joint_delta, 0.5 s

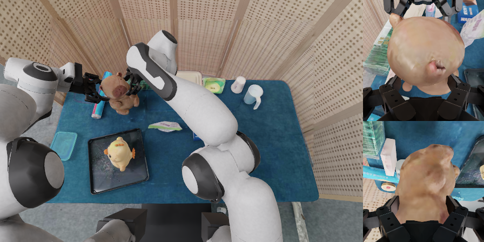R joints 15 59 22 -53 27 115 43, 661 247 199, -20 66 -72, -96 -29 0, 76. L joints 2 28 23 -103 -58 109 81, 633 342 192, 20 -65 -73, -96 -29 0, 76. Camera 236 -32 880, 36 1 -93, 5 -100 1

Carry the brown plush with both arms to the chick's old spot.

R386349511338532469459501 L412408470461512543397499
